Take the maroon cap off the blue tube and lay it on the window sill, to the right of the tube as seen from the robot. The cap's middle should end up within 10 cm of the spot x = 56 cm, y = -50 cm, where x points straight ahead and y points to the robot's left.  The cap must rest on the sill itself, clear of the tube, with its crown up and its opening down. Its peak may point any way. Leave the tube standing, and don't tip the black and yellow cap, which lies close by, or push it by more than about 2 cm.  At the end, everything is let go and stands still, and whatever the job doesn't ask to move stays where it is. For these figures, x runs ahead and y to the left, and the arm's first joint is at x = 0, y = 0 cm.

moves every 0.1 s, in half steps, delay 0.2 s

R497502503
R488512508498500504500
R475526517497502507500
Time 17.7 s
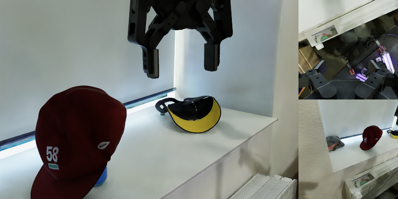C515 R513532372502600497588499547085

R458544529495504511500
R443564540493506516500
R428584553490506522500
R417600562489506526500
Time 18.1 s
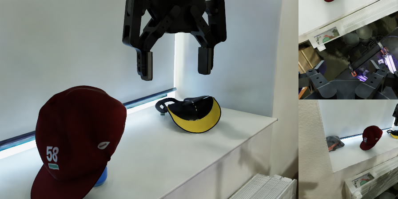C515 R511534374499600496589502546085

R411616572486508531500
R408626577486508535500
R408636582486508540500
R413642581487508543500
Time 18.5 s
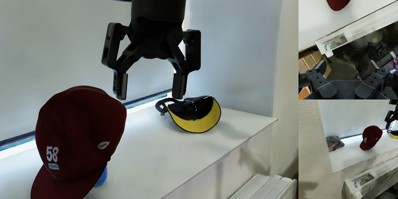C515 R501545381489599492589514544085

R420644580488508545500
R429644575489508548500
R440638570490508551500
R452630562492508551500
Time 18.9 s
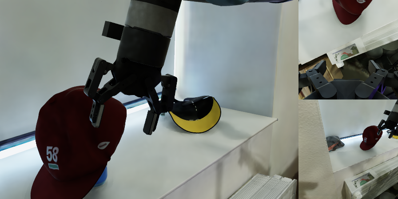C515 R490561391471595488586531540085

R464620552494508552500
R475608541497508551500
R484594530499506552500
R493578521501506551500
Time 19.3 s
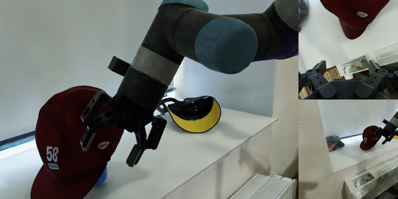C515 R483576399451586486579550536085

R500564511502506549500
R505548502504504546500
R510534493505504542500
R512522488506504540500
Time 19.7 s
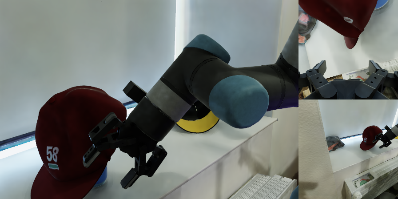C515 R481586403434574488567566534085

R514512484506504536500
R514506482506504531500
R514500482506502527500
R512498483504502521500
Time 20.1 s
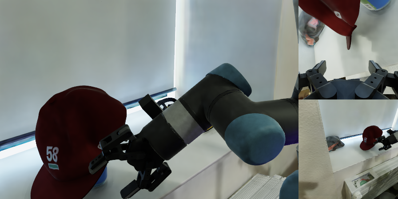C515 R482589403422562491556575535085

R508498486502502514500
R507500490500502509500
R505500494
R504502495
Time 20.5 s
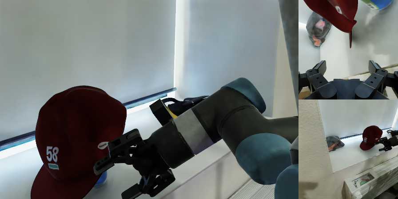C515 R483589401416554493548579536085

R502502496
R502502496
hold
hold
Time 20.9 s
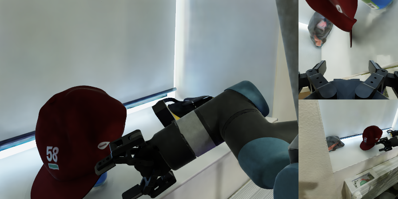C515 R483589401415553494547580536085

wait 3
R496502505502502501493
R492506507504504502493
R484510515507508503479
R478514521509510504479
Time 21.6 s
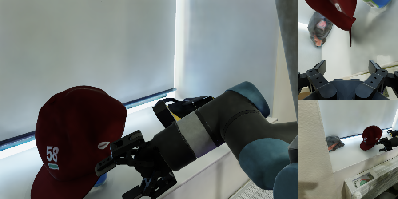C515 R483589400415553494548580536085

R478514521509510504484
R475514522510510507471
R476514520510510507480
R476512520510510507485
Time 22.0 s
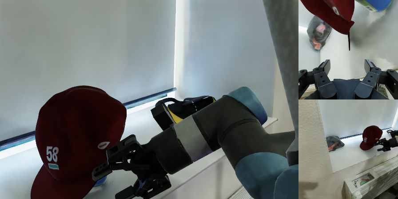C515 R481591402414552499548580536066

R480510515509508504485
R480510515507508503482
R481508513505506502487
R481508513504504502487
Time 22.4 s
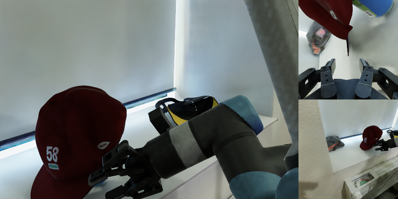C515 R479592405413550504547580537049

R481506513504504502487
R482506511
R482504510504502502488
R483504508504502502488
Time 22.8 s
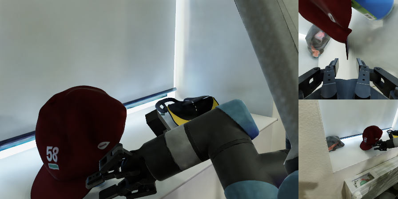C515 R477593406413549507548580537036

R486504507502502501488
R486504507
R488504508
R489502506
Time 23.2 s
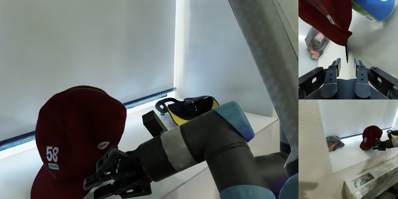C515 R475594407413548508548580537026

R489502506
R489502504502500501500
R489502504
R492502503
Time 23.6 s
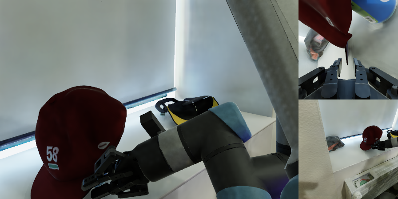C515 R474594408413548509548580537024

R492502503502500501494
R492502503502500501494
R491502505502502501494
R491502505
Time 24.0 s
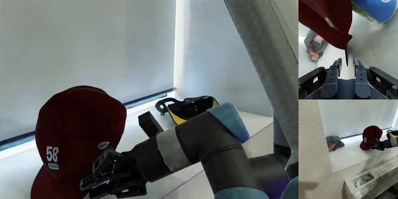C515 R473594408413548509548580537024

R491502505
R492502503
R494500504502500501482
R495498502502500501482
